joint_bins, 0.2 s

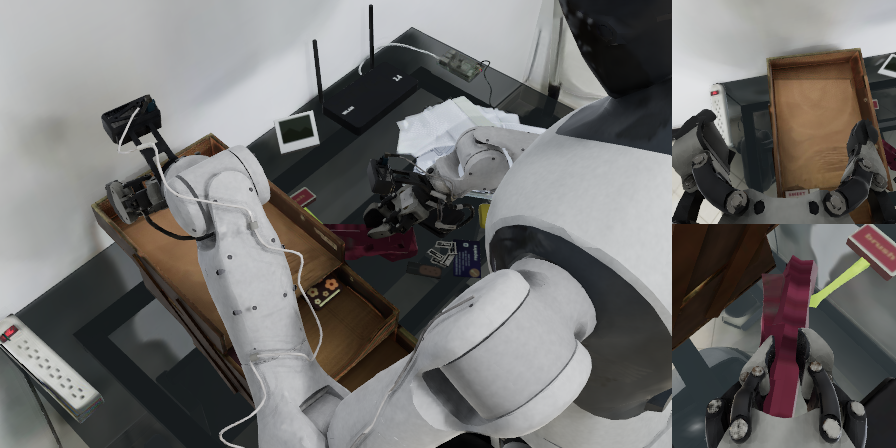R joints -81 -64 69 -93 -60 -27 37, 419 -87 58, 46 66 -60, 74 -65 -15, 22. L joints 54 -68 -82 -112 64 8 -80, 558 243 358, 79 -12 -60, -16 -99 -1, 120. Camera -110 595 1137, 42 -47 -78, -74 -67 0

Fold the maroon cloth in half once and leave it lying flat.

138 126 135 148 162 112 140 43 128 128 128 128 128 128 128 255
